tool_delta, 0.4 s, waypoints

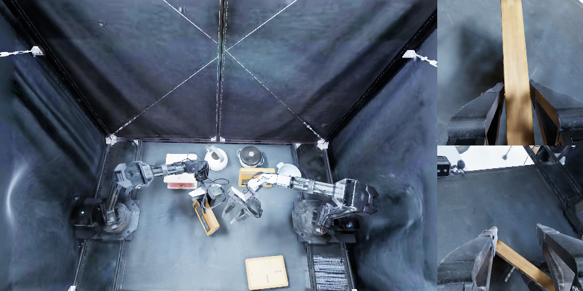R 63 995 181, -66 43 -62, -75 -46 47, 39. L -27 1139 246, 11 64 -76, -83 -36 -43, 24. Camera 1235, 2 89 45, 100 -2 0

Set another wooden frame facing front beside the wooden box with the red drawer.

R500501499501499501501 L505496498502500502514
